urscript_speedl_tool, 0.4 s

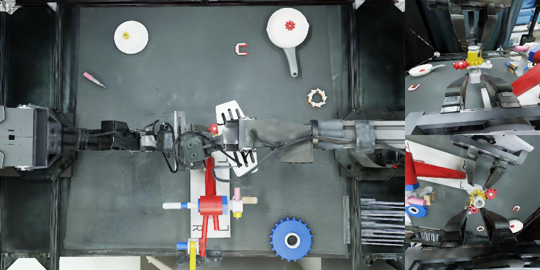R 69 674 29, -2 100 0, -27 0 96, 27. L 31 728 29, 100 -1 0, 0 0 -100, 28. Camera 832, -1 100 6, 100 1 0

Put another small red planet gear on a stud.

speedl(in_tool([-0.001, 0.003, 0.001, 0.00, 0.00, 0.00]), a=5) # right
rq_move(160) # right
speedl(in_tool([-0.001, 0.000, 0.000, 0.00, -0.01, 0.00]), a=5) # left
rq_move(255) # left
